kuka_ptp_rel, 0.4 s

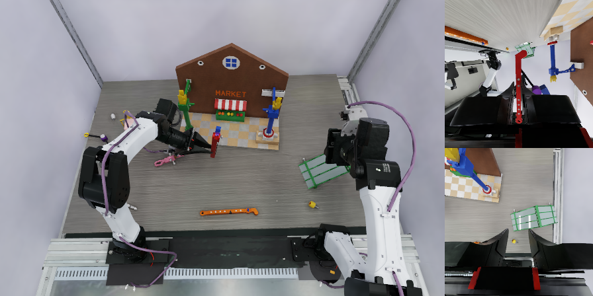R joints -7 50 61 -51 -5 -5, 244 -321 236, 76 0 -65, 1 -100 1, 46. L joints -16 102 74 -50 52 -94, 297 61 166, -9 -80 -60, 96 -22 15, 12. Camera -162 7 966, 50 1 -87, -1 -100 -2

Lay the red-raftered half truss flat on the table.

L: PTP_REL {A1 -0.32, A2 0.55, A3 0.17, A4 0.64, A5 1.05, A6 -0.78}
L: GRIP(0.0)
